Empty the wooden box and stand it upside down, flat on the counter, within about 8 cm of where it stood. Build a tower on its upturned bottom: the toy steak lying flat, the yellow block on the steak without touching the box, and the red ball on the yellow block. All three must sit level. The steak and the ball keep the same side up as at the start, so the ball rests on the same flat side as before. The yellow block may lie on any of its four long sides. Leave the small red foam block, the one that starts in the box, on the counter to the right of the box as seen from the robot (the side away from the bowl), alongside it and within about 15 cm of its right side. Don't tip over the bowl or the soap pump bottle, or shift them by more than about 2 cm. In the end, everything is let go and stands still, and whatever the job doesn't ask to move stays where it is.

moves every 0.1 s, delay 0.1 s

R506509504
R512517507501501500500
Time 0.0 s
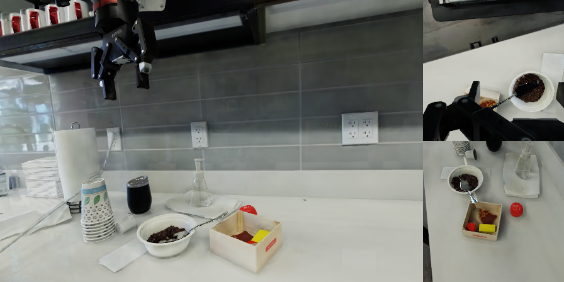C506 R465490348505599486415511552083e409432251

R520528512501502500493
R527534514502502500493
R530535513501502500495
R532536513501502500500
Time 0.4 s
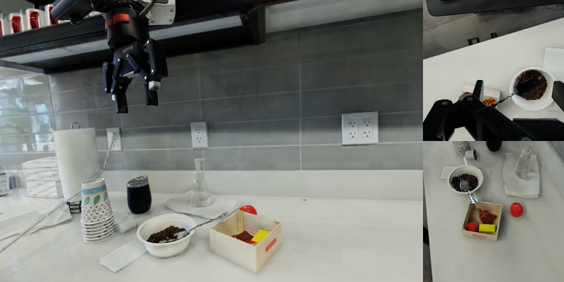C506 R470498352503599488416509554076e411429254

R533536513501502500500
R534537513502501500500
R527527509
R527527509501500499489
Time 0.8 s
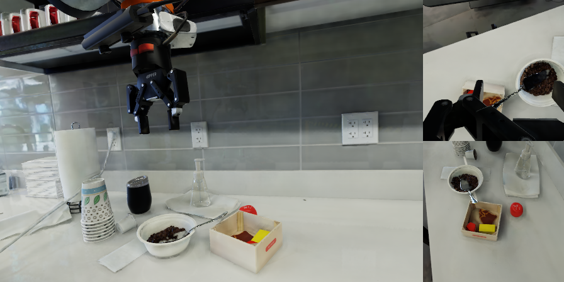C506 R477509356502599490418507556076e414425261

R529528510501500499489
R532533512502501499492
R526526508
R527528508
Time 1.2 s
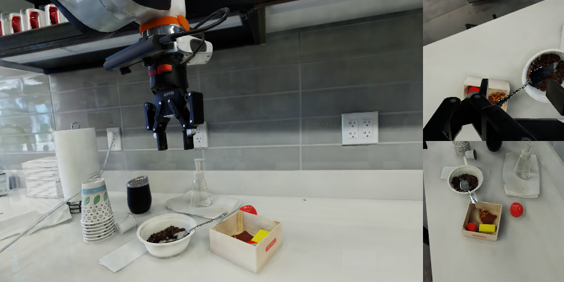C506 R484517360501600492419506558065e419421267

R529529510501500499500
R533534512
R526526508
R527528508501500499489
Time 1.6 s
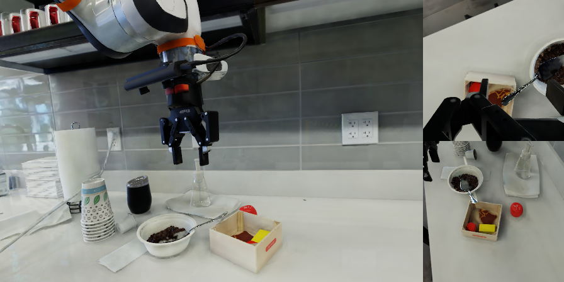C506 R490526363501600493420505560065e424419275

R530529510501500499489
R534532513502501499492
R528525509
R530526511
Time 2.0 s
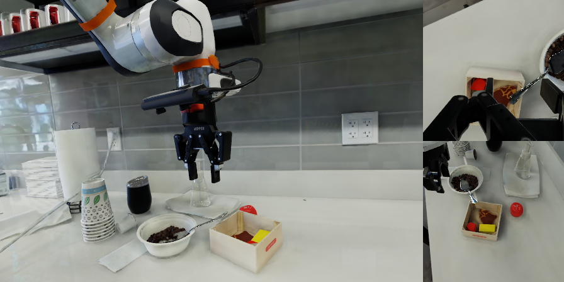C506 R497535365501600495421504561054e430417283

R533526514501500500500
R537529516
R530523513
R531525514501501500490
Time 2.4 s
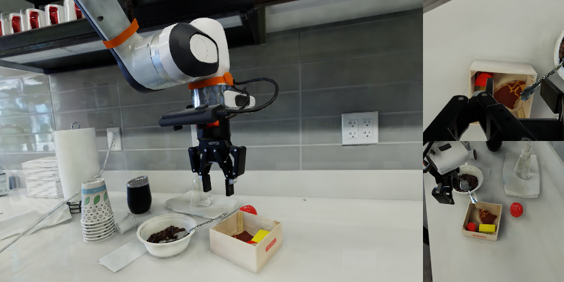C506 R504543368501600495422504562054e437416293

R532526517502501500490
R535528518503501500493
R535528518503501501500
R534526517
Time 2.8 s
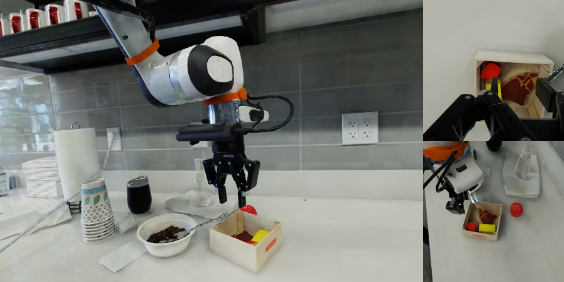C506 R512551372501600497423503563044e445418302

R530522516502501501500
R526518515
R522514513
R517509510
